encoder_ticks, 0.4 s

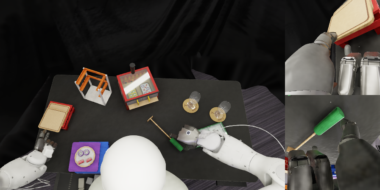R joints 102 -65 -46 107 -125 -14 8, 365 -192 66, 10 10 -99, -69 -71 -14, 76, tips -59 -54 202, -57 -143 199, -28 -76 99, -8 -78 93, 10 -84 81. L joints 104 -80 -72 95 75 4 15, 383 516 74, 100 -6 -7, -7 0 -100, 29, tips -44 80 199, -42 118 199, -19 77 101, 2 79 94, 20 86 84. Camera 63 -15 1165, 46 2 -89, 4 -100 -1
3207,1305,1521,3265,626,1885,2145,76,-59,-54,202,-57,-143,199,-28,-76,99,-8,-78,93,10,-84,81,3235,1142,1228,3127,2900,2092,2223,29,-44,80,199,-42,118,199,-19,77,101,2,79,94,20,86,84

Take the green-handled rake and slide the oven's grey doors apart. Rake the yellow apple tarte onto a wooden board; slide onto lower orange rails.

3181,1326,1519,3241,623,1863,2131,95,-62,-46,201,-61,-152,198,-28,-76,99,-8,-78,92,10,-84,81,3203,1210,1260,3094,2961,2096,2221,32,-44,80,199,-42,118,199,-19,77,101,2,79,94,20,86,84
